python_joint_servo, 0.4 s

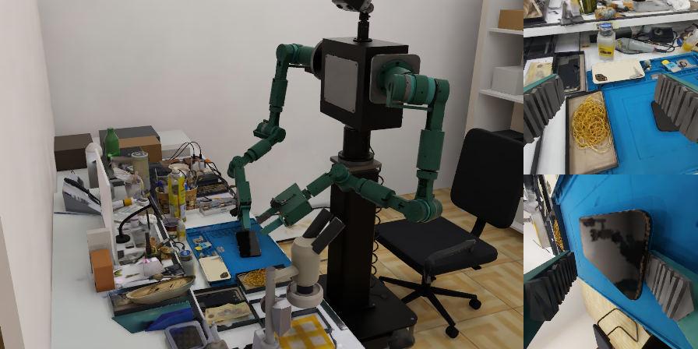R joints -82 88 78 -66 57 51 10, 385 -15 47, 14 76 -64, -11 -63 -77, 60. L joints 83 79 -39 -102 36 68 -65, 410 234 180, 80 -16 -57, -19 -98 0, 80. Camera 937 1680 915, -32 -88 -34, -94 34 0
right.servo_j([-1.425, 1.534, 1.357, -1.145, 1.001, 0.898, 0.167])
right.gripper.move(0.060)
left.servo_j([1.451, 1.384, -0.675, -1.774, 0.621, 1.183, -1.128])
left.gripper.move(0.080)

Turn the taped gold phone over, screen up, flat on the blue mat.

right.servo_j([-1.463, 1.477, 1.357, -1.315, 0.972, 0.980, 0.296])
right.gripper.move(0.059)
